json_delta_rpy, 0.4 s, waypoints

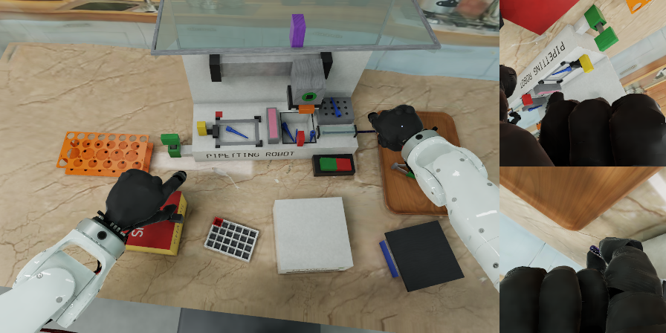R 608 -273 64, 23 16 -96, -96 -10 -25, 2, tips -17 -124 183, -5 -138 188, -24 -119 108, -11 -113 98, 0 -120 88. L 370 181 158, 34 -26 -90, 92 -12 38, 38, tips -49 128 201, -38 170 196, -32 128 106, -16 126 95, -5 130 83. Camera 164 13 777, 41 3 -91, 9 -100 1

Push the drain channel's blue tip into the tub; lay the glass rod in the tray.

{"right": {"position": {"x": 7.3, "y": -107.9, "z": -3.3}, "rotation": {"roll": -1.7, "pitch": 1.0, "yaw": -6.2}, "grip": 0.00, "thumb": {"thumb_x": -0.3, "thumb_y": 0.1, "thumb_z": 0.1}, "index": {"index_x": 0.0, "index_y": -0.1, "index_z": 0.1}, "ring": {"ring_x": -0.1, "ring_y": -0.1, "ring_z": -0.1}}, "left": {"position": {"x": 0.1, "y": -0.1, "z": 0.2}, "grip": 0.45, "thumb": {"thumb_x": 0.9, "thumb_y": 0.5, "thumb_z": 0.0}, "index": {"index_x": 0.0, "index_y": -0.1, "index_z": 0.0}}}
